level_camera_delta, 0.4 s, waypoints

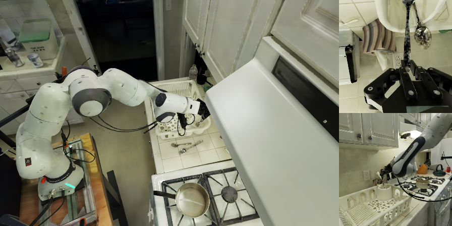R 234 757 645, 81 53 25, -23 -10 97, 15. Camera 966, 0 77 64, 100 0 0

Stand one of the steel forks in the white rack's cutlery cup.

R498520501502500500485
